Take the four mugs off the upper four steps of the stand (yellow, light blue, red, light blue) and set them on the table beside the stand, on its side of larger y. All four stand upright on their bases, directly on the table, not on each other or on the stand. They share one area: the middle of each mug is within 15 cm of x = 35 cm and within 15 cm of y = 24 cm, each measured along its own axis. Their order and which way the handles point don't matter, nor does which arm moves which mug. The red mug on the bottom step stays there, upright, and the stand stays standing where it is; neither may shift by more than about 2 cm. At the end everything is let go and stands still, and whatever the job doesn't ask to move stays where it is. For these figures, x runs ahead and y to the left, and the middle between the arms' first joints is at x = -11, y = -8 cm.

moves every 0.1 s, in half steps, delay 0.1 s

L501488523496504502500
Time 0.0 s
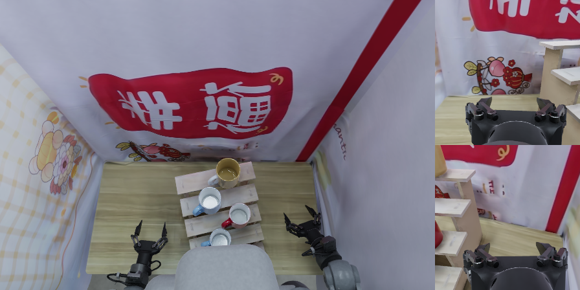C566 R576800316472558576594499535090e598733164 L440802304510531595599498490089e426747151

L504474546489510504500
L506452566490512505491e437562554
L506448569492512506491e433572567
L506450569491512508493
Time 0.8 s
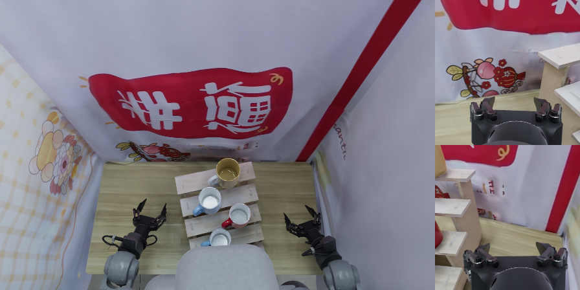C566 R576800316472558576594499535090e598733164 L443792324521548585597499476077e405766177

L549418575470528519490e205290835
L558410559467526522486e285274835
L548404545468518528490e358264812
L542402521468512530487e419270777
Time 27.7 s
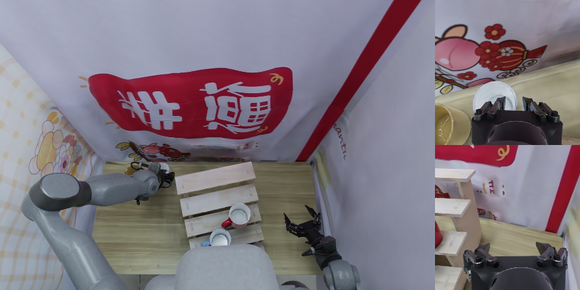C566 R576800316472558576594499535090e598733164 L447834363516586547596498471035e391698297

hold
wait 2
L501474496
L501448490
L507416480501504498500
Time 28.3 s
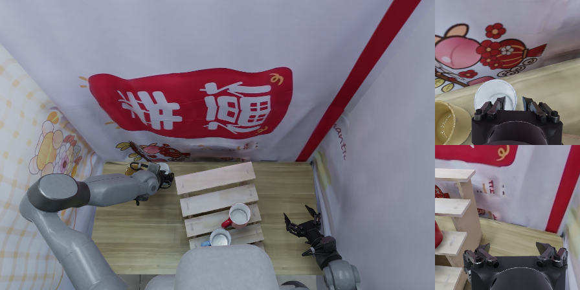C566 R576800316472558576594499535090e598733164 L447832362516587547596498471035e390696295

L509402463501508498500
L517404438503522497500e441454424
L525416420503534497500e435466413
L528424410501536496500
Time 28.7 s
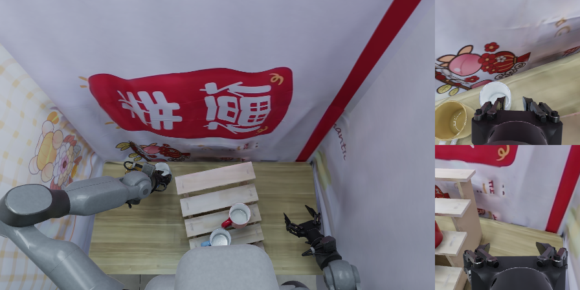C566 R576800316472558576594499535090e598733164 L448814353521586546592498461035e381686284

L528424410503536497500
L525428408503536497500
L528428408503536497500e454486401
L534430413504538495500e461490408
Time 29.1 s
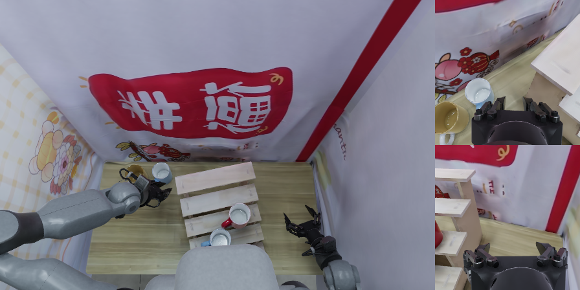C566 R576800316472558576594499535090e598733164 L452801337533586540580497441035e373680269

L541432417504538495500
L541446429503534497500
L542456443503530497500
L537466455503524500500e513462488
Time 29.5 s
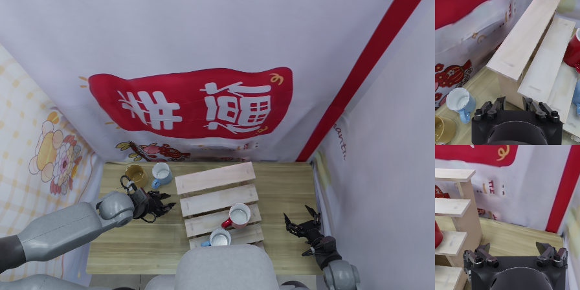C566 R576800316472558576594499535090e598733164 L460789320544584532562497422035e367678253

L541470459503518500500e523454504
L551474457501516498500
L554476457501516498500
L560478465503510500500
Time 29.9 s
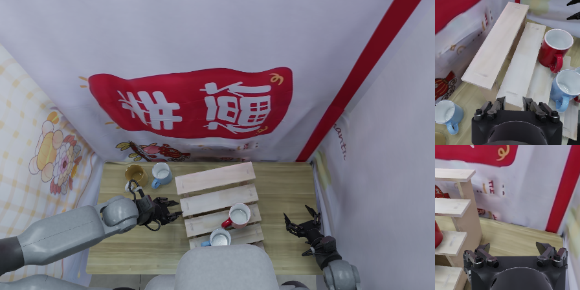C566 R576800316472558576594499535090e598733164 L469783310549583526550497413035e371670253

L564482466e540462546
L569484464e549460554
L545490476
L548496481
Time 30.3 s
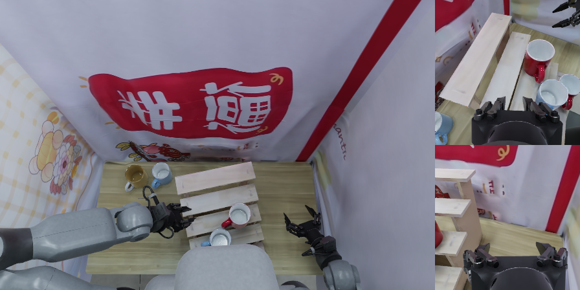C566 R576800316472558576594499535090e598733164 L481779304550583525548498412035e378664262

L563496483
L575496478
L551496484
L552500487
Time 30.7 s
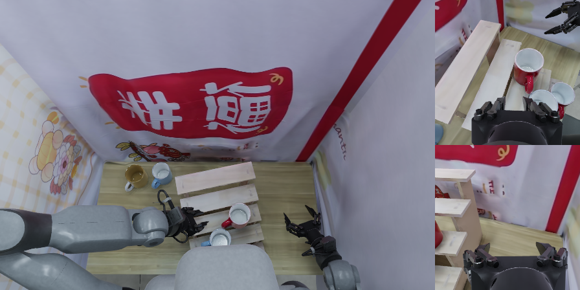C566 R576800316472558576594499535090e598733164 L492779301549583525548498412035e388661273

L565502490
L577502488e566510574
L553500494e538514547
L552498492
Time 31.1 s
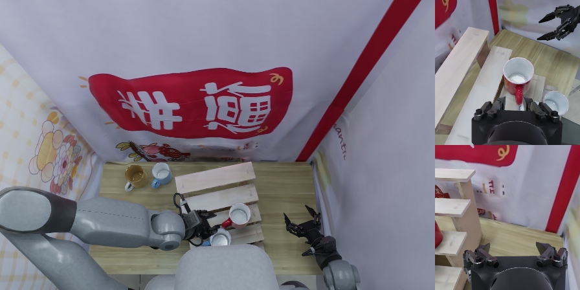C566 R576800316472558576594499535090e598733164 L504779299549583525547498412035e399660284

L555500495
L556500494
L546500496
L538498496e526518528
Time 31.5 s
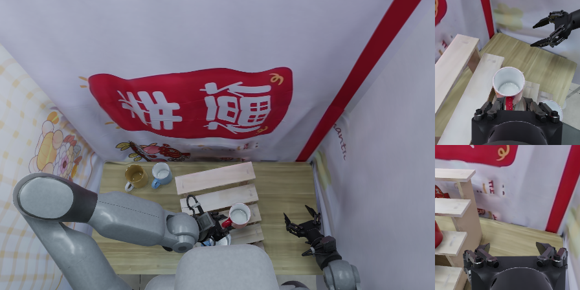C566 R576800316472558576594499535090e598733164 L513780297549583525547498412035e409661291

L523498499e505520518
L520498496
L520498499
L523498499
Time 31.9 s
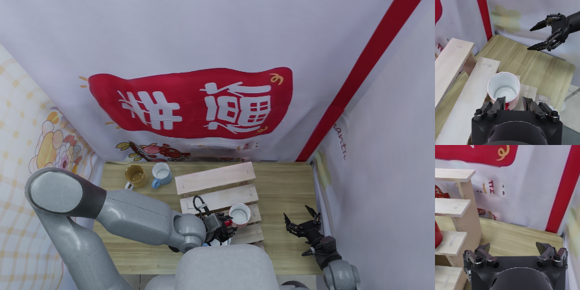C566 R576800316472558576594499535090e598733164 L517780297549583525547498412035e412663295

L520498499e507520517
L518498497e503524518
L520498496
L520498499
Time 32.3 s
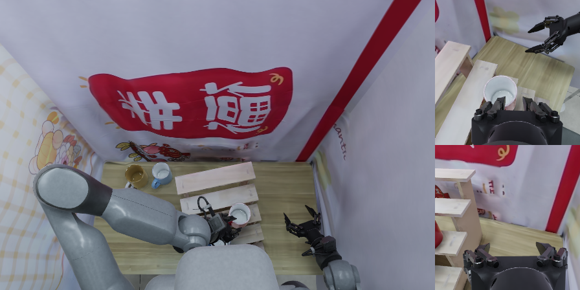C566 R576800316472558576594499535090e598733164 L520780296549583525547498412035e414666298

L513498501
L507498501e496512505
L503498500e493510505
L504498501
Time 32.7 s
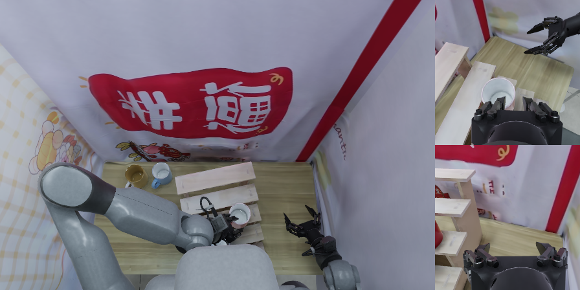C566 R576800316472558576594499535090e598733164 L522780296549583525547498412035e416667299

L504498501
L503498500
L503498500
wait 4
L510516506
L519534512
L521548516e522560538
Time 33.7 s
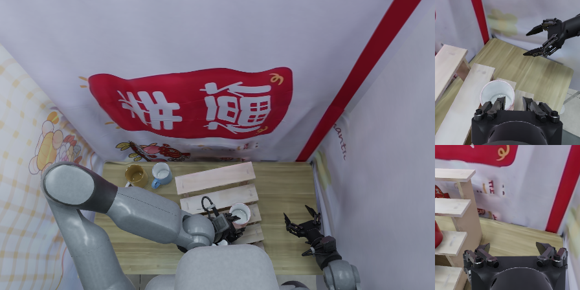C566 R576800316472558576594499535090e598733164 L524782297551583525546498411035e417670301

L521552518e515574540
L523548513
L521542513
L508526509499498502465e504538514
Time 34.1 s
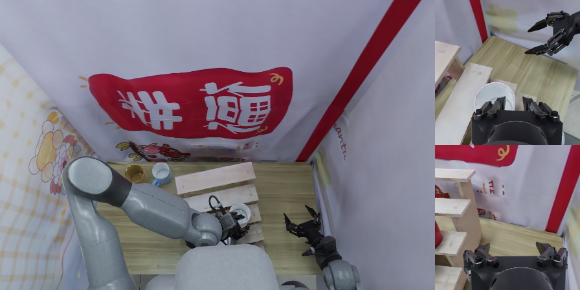C566 R576800316472558576594499535090e598733164 L529791300551583525546498411035e421681308

L500510506499498502465e492526506
L502500501500500500476
L500500500500500500494
L500500500501500498493
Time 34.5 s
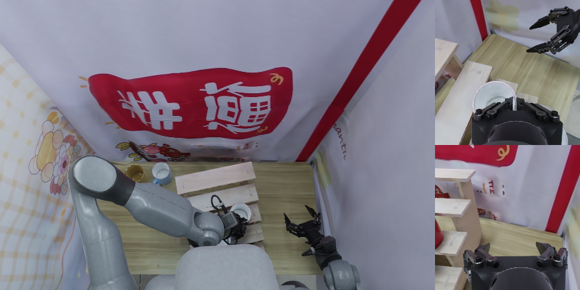C566 R576800316472558576594499535090e598733164 L530793300550583524547498412008e422685309

L500500500501500498493
L499482502
L499466502
L503438503
